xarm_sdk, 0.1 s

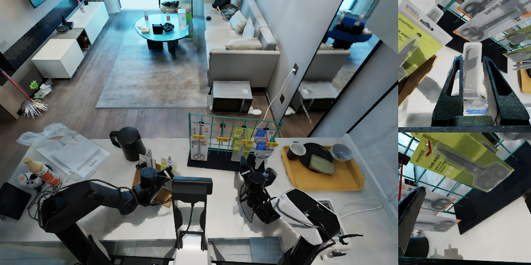R 387 -224 275, 93 -4 -36, -31 -59 -75, 101. L 351 126 285, 85 -28 -45, 8 -77 63, 19. Camera -43 -19 1051, 62 2 -79, 6 -100 1
right.set_servo_cartesian([386.9, -224.0, 274.5, -115.5, -34.3, -77.4])
right.set_gripper_position(847)
left.set_servo_cartesian([350.6, 125.5, 284.8, 125.5, -39.0, 47.6])
left.set_gripper_position(159)

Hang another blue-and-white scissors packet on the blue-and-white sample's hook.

right.set_servo_cartesian([378.3, -201.3, 279.1, -114.4, -25.3, -79.4])
left.set_servo_cartesian([356.2, 109.7, 282.7, 120.5, -31.4, 54.9])
left.set_gripper_position(0)
